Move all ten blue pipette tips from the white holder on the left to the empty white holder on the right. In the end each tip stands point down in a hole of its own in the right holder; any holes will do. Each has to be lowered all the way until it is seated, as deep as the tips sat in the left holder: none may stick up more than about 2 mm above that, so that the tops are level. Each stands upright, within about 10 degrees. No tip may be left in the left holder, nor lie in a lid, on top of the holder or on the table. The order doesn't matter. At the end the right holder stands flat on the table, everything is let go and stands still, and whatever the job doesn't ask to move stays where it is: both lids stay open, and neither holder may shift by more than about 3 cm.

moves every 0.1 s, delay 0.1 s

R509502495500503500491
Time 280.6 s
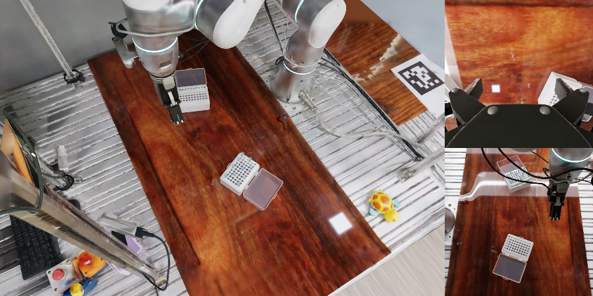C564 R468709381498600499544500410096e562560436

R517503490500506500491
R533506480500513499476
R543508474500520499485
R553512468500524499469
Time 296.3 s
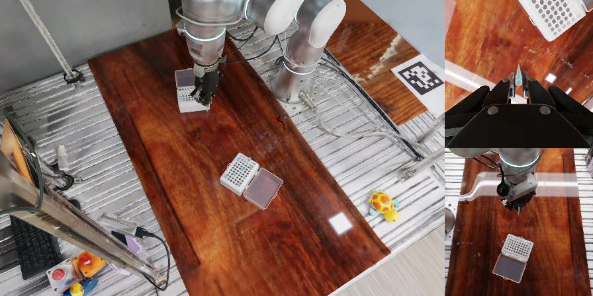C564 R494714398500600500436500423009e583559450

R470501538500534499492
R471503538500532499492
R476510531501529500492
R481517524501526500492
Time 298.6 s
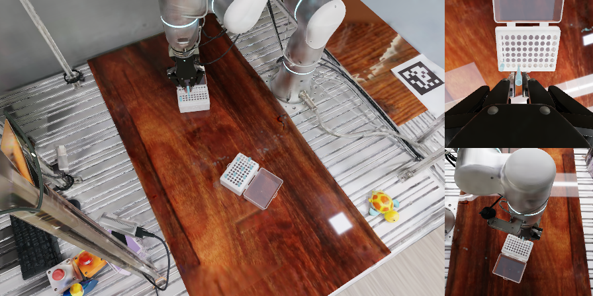C564 R479724416499600500401499488009e569559443

R502509501501499499492
R503512501
R502513500
R503516500
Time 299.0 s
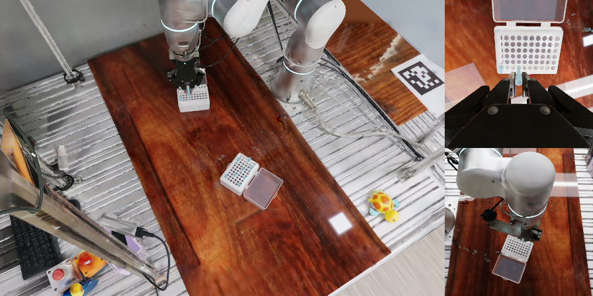C564 R479728416500600500401500488009e566559441

R503517500
R503517500
R503516500
R502513500
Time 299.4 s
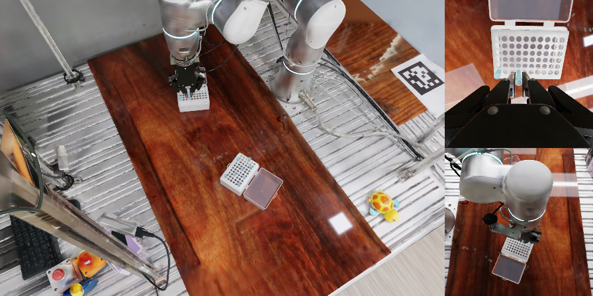C564 R479734416500600500401500488009e561560439

R502510500
R501506499
R500504498
R500502498500500500514
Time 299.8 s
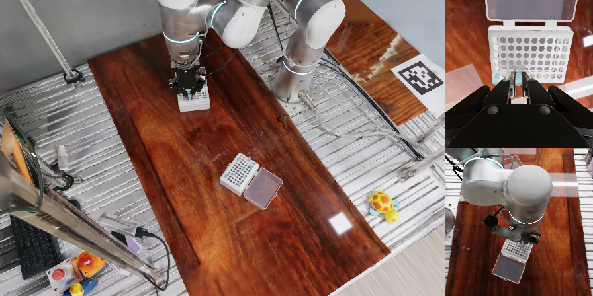C564 R479737416500600500401500488009e558561437

R499500498500500501514
R499500498500500501514
R501500499500499500505e499500505
Re499500505
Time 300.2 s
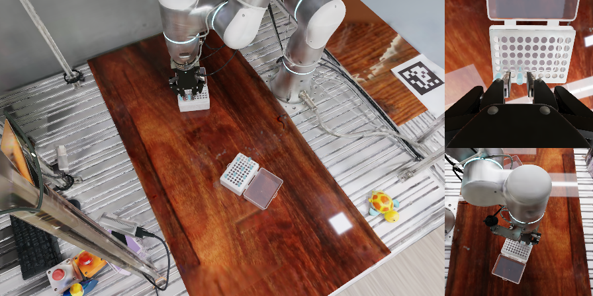C564 R479737417499600501401499488023e557561438

R501500497
R501500496
hold
hold
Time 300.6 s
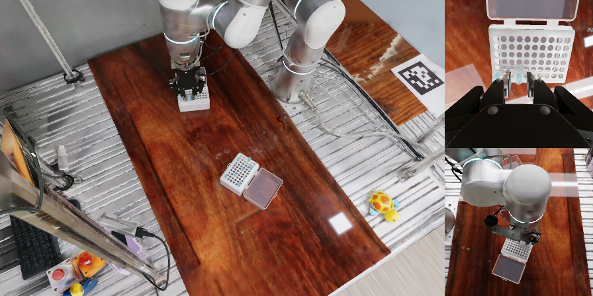C564 R479737416499600500401499487023e557561439

hold
R498497499
R496493498499500501500
R495486498
R497481499
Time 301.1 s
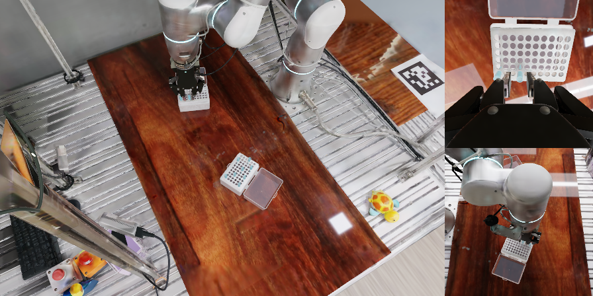C564 R479735416499600500401499487023e560560440

R503475490500498501500
R509471482500495501500
R521478464499491501500
R530486452499488500500
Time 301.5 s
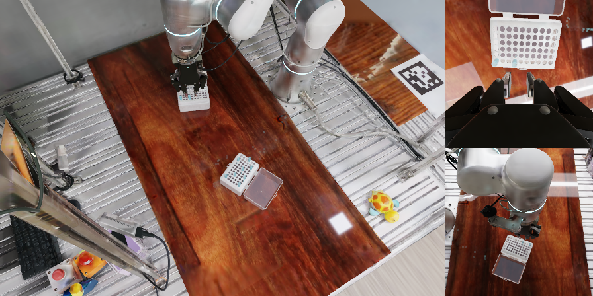C564 R482725410499600500402499482023e569559442

R540495446500485499500
R541498445500484500500
R542500445500483500500
R542501445500482500500
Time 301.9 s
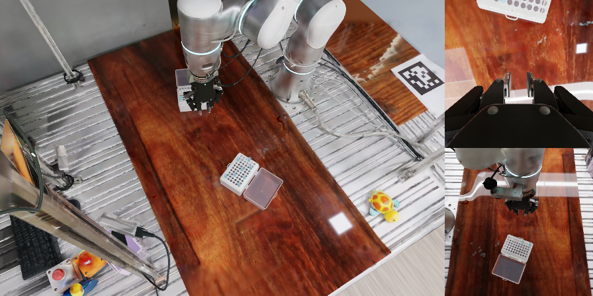C564 R497724388500600500407500462023e573559443

R541501445500482500500
R540501444500482500500
R540501446500484499500
R539502448500485499500
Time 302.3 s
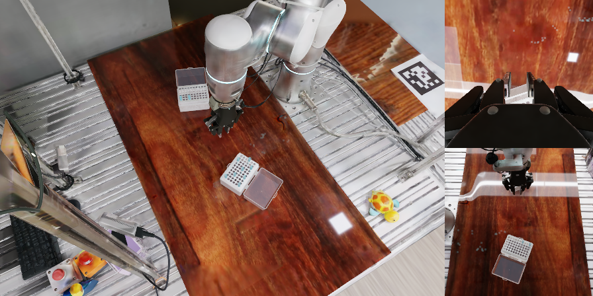C564 R513725367500600500418500442023e570559440

R530509459500486500500
R523516468500488500500
R514516484500493499500
R507513492500496500500
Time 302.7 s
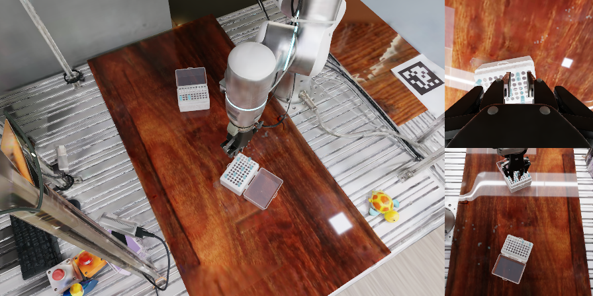C564 R521729353500600500428500430023e565560434

R501506497
R502504501
R501501502
R501501501
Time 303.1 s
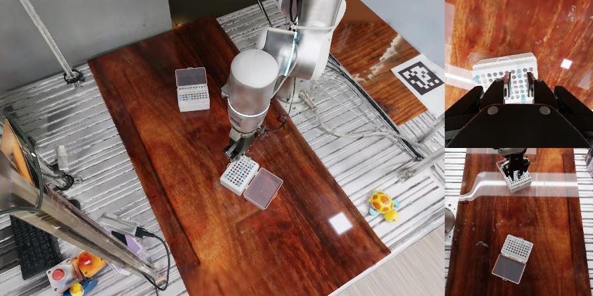C564 R522730353499600500429500429023e562560432

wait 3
R501504502
R502508503501500499500
R502512504
R500513502
R500512501
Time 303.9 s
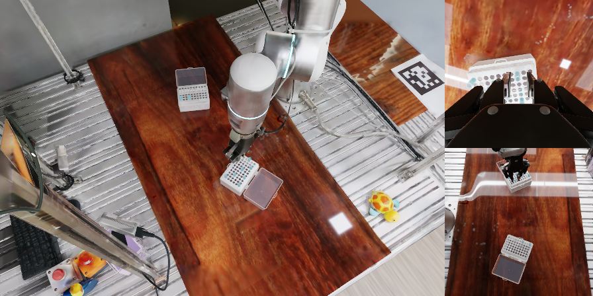C564 R522734353500600500429500429023e560561430

R501511502
R501507501
R500504501
R500501500499500500478
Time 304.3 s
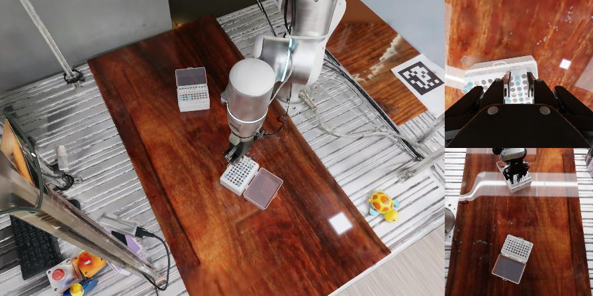C564 R522737353500600501429501429023e558562427

R500499499499500500478
R500499501500500500478
R500499500500500500492
R500499500500500500492
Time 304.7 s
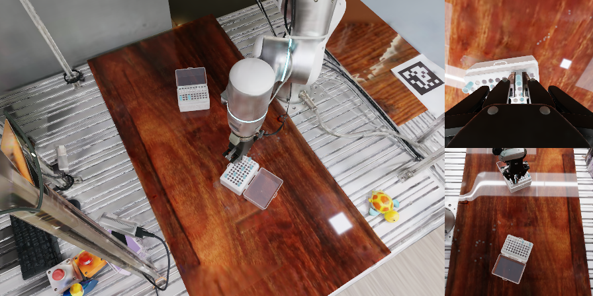C564 R522737353500600500429500429009e558562428

R500499500500500500492
hold
R499497498
R498494496499500501492
R498490495
R499488497
R498484497
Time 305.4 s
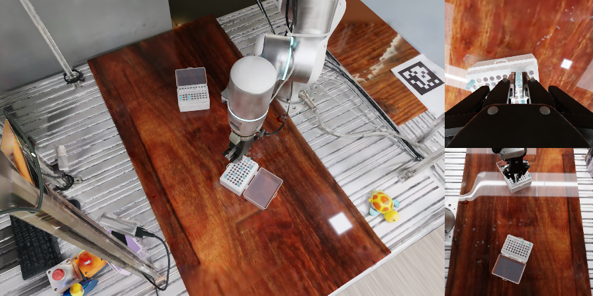C564 R522734352500600500429500429009e560561430

R497480496
R497476494
R497473494498500501492
R497470495
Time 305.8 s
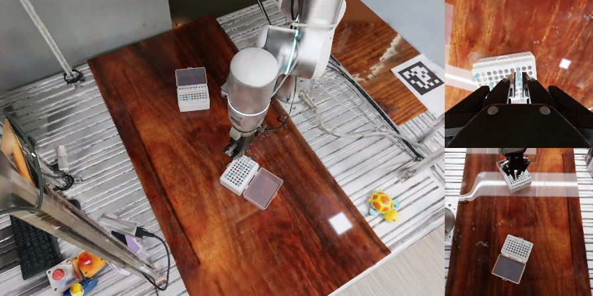C564 R522726352500600500429500429009e566560435

R498469497
R492470508499503501492
R485473520499505501492
R476483538500509500492
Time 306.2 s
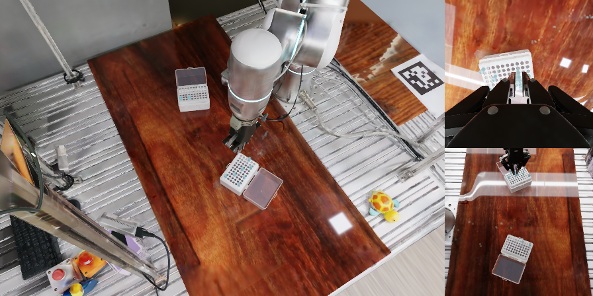C564 R519715358499600500427499432009e576559444

R470493551500512500492
R467499559500515500492
R468501562501516500492
R468502561500517500492
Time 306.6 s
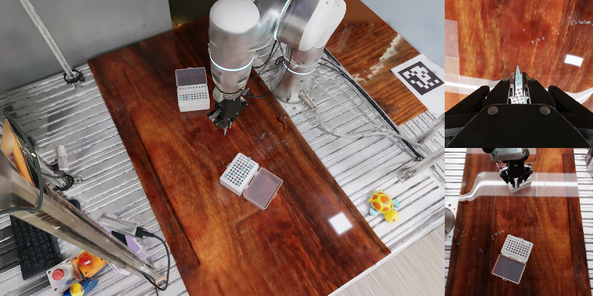C564 R508713377499600500416499445009e584559449

R469502560500518500492
R469502561500518499492
R470501560500518499492
R471504559500517499492
